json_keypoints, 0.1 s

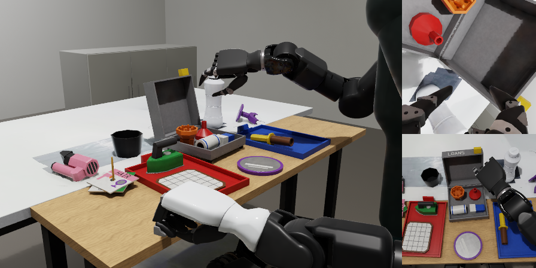R 562 -24 154, 69 14 -71, 53 58 62, 44, tips 21 65 204, 17 126 203, 3 69 135, -20 76 137, -43 84 138. L 254 395 31, 79 8 -61, 57 24 78, 17, tips 7 93 183, 9 132 180, 20 97 133, 42 104 129, 65 111 125. Camera -164 746 349, 67 -68 -29, -72 -70 0
{"right": {"points": [479.3, -40.7, 239.3, 545.2, -42.9, 134.1, 578.9, -6.0, 173.8], "thumb": [21.4, 64.7, 204.2], "index": [17.4, 126.4, 202.6], "middle": [3.3, 68.6, 134.6], "ring": [-20.2, 76.2, 136.6], "little": [-43.2, 84.1, 137.7]}, "left": {"points": [159.0, 385.3, 104.0, 264.3, 399.9, 45.5, 243.2, 390.9, 16.8], "thumb": [6.8, 93.2, 183.2], "index": [9.5, 132.4, 179.8], "middle": [19.6, 96.9, 132.6], "ring": [41.9, 103.9, 129.1], "little": [64.7, 110.6, 125.2]}}

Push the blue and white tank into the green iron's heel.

{"right": {"points": [478.9, -45.3, 237.4, 528.1, -41.5, 122.5, 572.3, -6.1, 164.1], "thumb": [21.3, 64.9, 204.2], "index": [17.3, 126.3, 202.6]}, "left": {"points": [158.9, 385.3, 104.1, 265.2, 400.4, 46.9, 242.3, 390.6, 15.6], "thumb": [6.8, 93.3, 183.2], "index": [9.5, 131.7, 179.6]}}
